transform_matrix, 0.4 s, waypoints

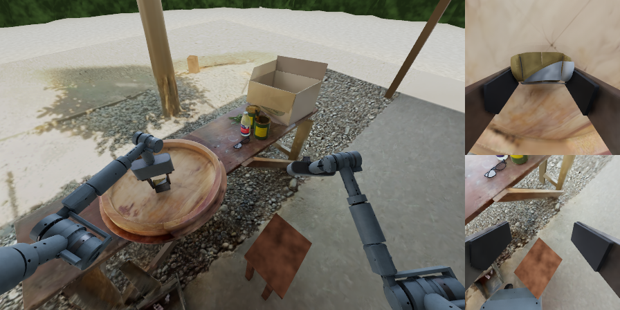R 703 -301 217, 58 -4 -81, -8 -100 0, 88. L 703 340 142, 12 3 -99, 35 -94 2, 69. Base. Camera 121 1 909, 71 0 -71, 0 -100 0
right matrix: 0.812 -0.079 0.578 0.703 -0.067 -0.997 -0.042 -0.301 0.580 -0.005 -0.815 0.217; gripper: 0.088
left matrix: 0.930 0.347 0.120 0.703 0.346 -0.938 0.029 0.340 0.123 0.015 -0.992 0.142; gripper: 0.069
base: 0.000 0.000 0.000

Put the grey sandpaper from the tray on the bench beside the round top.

right matrix: 0.813 -0.077 0.577 0.703 -0.066 -0.997 -0.040 -0.300 0.579 -0.005 -0.816 0.216
left matrix: 0.811 0.579 0.087 0.648 0.578 -0.815 0.037 0.483 0.092 0.021 -0.995 0.172; gripper: 0.067
base: 0.000 0.000 -0.002
